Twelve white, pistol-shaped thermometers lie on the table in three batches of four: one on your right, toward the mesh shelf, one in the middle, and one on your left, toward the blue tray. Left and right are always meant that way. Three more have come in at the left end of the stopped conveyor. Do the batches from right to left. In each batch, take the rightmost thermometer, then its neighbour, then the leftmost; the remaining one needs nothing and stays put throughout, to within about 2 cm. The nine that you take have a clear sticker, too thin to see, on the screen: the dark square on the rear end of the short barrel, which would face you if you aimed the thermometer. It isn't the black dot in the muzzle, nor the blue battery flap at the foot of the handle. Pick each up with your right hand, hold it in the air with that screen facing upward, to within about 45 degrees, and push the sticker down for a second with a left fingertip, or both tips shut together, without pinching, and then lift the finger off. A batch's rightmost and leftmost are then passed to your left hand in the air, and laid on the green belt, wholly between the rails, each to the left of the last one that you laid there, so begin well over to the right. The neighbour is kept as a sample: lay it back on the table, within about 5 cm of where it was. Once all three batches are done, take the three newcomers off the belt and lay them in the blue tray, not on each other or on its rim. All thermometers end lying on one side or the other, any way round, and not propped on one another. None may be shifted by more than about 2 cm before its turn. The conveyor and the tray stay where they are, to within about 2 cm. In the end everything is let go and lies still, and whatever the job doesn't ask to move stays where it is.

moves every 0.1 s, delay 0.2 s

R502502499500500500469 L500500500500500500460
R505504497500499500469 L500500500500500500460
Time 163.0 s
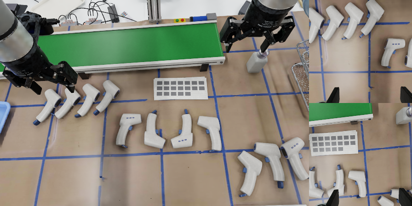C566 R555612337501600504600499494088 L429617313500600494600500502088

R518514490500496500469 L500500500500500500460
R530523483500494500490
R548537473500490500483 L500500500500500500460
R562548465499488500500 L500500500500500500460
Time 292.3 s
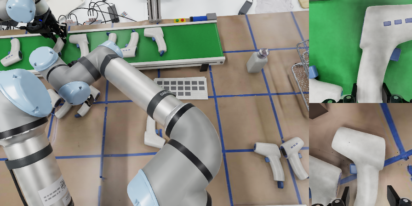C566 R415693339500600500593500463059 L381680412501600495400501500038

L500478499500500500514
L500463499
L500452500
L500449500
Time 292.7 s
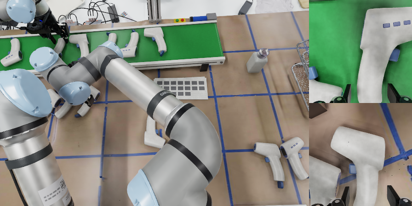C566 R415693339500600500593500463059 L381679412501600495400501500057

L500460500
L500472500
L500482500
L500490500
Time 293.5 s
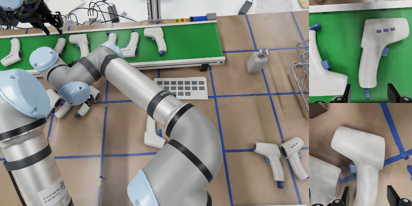C566 R415693339500600500593500463059 L381666412501600495400501500057

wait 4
R501504501
R501507502
R501510502
R501513502
R502516501
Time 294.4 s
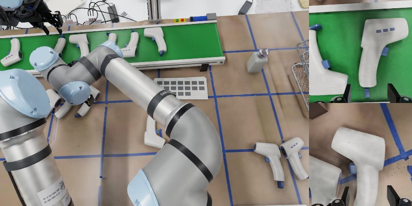C566 R415693339500600500593500463059 L381665412501600496400501500057

R502517500
R501516500
R501516499
R501517499
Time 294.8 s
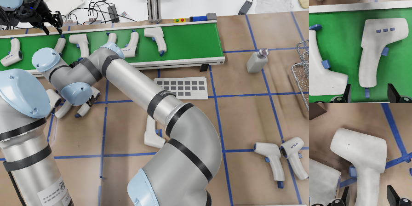C566 R415695340500600500593500463059 L381665412501600496400501500057

R501517499
R501515499
R501514499
R500511499
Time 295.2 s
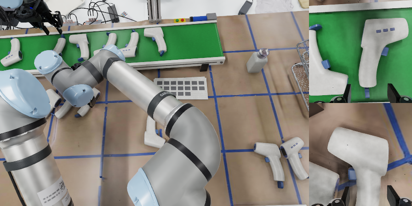C566 R415698340500600500593500463059 L381665412501600496400501500057

R500509499
R500507499
R500505499
R501504499
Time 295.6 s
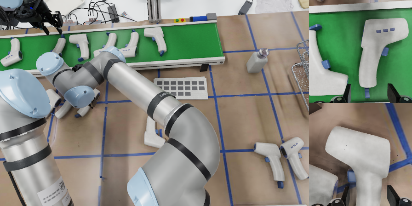C566 R415700340500600500593500463059 L381665412501600495400501500057

R501504499
R500503500
R500502500
hold
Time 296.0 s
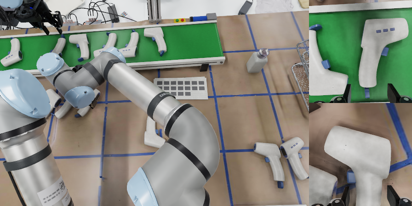C566 R415701340500600500593500463059 L381665412501600495400501500057

hold
hold
hold
hold
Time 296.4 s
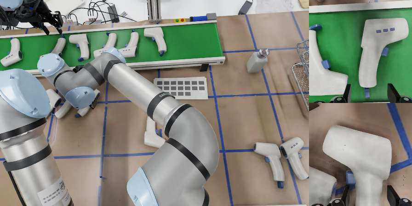C566 R415701340500600500593500463059 L381665412501600495400501500057

hold
R500500500500500500460 L500500500500500500460
R500500500500500500460 L500499500500500500460
R500500500500500500460 L500500500500500500460
hold
R500496500500500500460 L502499498500500500460
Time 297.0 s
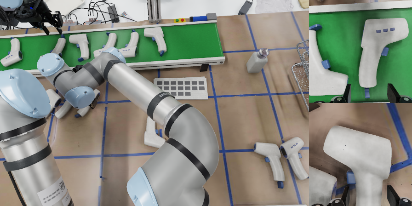C566 R415701340500600500593500463052 L381665412501600495400501500049

R500492500500500500461 L504498497500500499474
R500476500500500500461 L515492487501498498484
R500461500501500500461 L526486479502497498484
R505449499500503501490 L541477466503495497500
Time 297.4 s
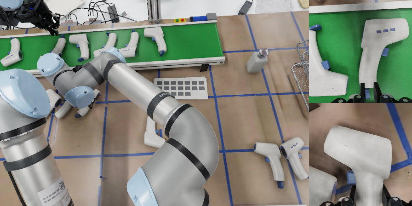C566 R415701339500600499593500463040 L381666411502600495400502500010

R510443499499506503490 L553472456504493496500
R526444495495518508490 L561468448505492495500
R542447493491529512490 L566466443505491494500
R560448490486541516490 L569465440505491494500
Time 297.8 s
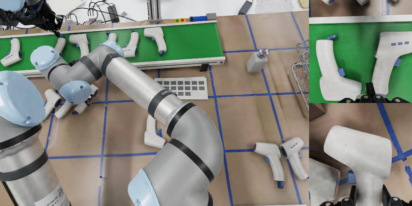C566 R416691339499600499592500461040 L390661404504600497400504496001

R574447488482550518490 L571464439505491494500
R583446486477555518490 L572464439505491494500
R588445485473558518490 L572465439505491494500
R590444484469559517490 L572465439505490493500
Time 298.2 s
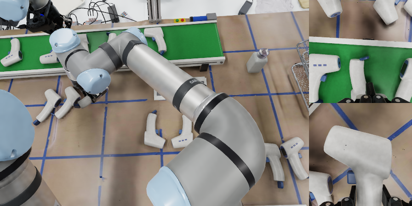C566 R429678338486599491576504435040 L406653391509600502401509489001

R591444484465558516490 L572466439504490493500
R591443484461557514490 L572466438504490493500
R591443485458555512490 L573466438504491493500
R591443484455553510490 L573466439504491493500
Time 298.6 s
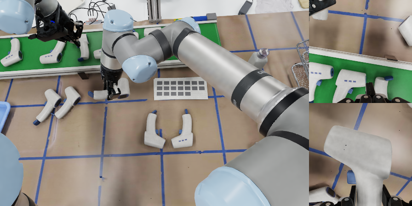C566 R451665334465591479536492407040 L423645376514599507403515481001

R591443485452551509490 L573467439504491493500
R591443485449548507490 L573468439504491493500
R591443485447545506490 L573468439504491493500
R587445486447540504490 L574469439504491492500
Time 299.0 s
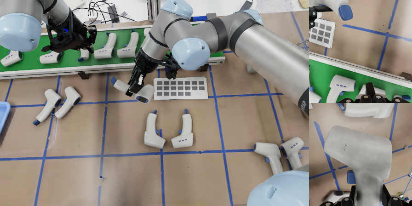C566 R473652331446577467496459409040 L441637362519598511406521474001

R584447487448536503490 L574469439503491492500
R568456489456528502490 L575470439503491492500
R553464492465522502490 L575471439503491492500
R535475495477514501490 L575472440503491492500
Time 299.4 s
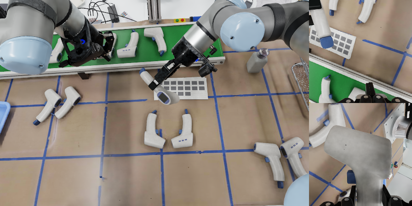C566 R494639328430559459471424442040 L459629348524596516409528468001

R521484497486508501490 L576473440503491492500
R511491499493504500490 L577476441503491492500
R505495499497502500490 L578478441503491492500
R502497500 L579483443503491492500
